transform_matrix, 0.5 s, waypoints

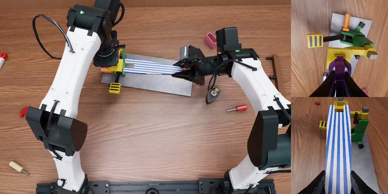R 373 -79 168, 11 86 -50, 99 -12 2, 30. L 398 129 216, 14 -6 -99, 99 0 14, 9. Camera 27 32 912, 33 -1 -95, -2 -100 0
right matrix: 0.040 0.993 0.114 0.373 0.502 -0.118 0.857 -0.079 0.864 0.023 -0.503 0.168; gripper: 0.030
left matrix: 0.012 0.990 0.143 0.398 0.998 -0.004 -0.057 0.129 -0.056 0.143 -0.988 0.216; gripper: 0.009

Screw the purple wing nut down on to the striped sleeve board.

right matrix: 0.039 0.993 0.113 0.374 0.503 -0.118 0.856 -0.079 0.863 0.023 -0.504 0.168; gripper: 0.000
left matrix: 0.022 0.987 0.157 0.397 0.998 -0.013 -0.054 0.125 -0.051 0.157 -0.986 0.222; gripper: 0.000
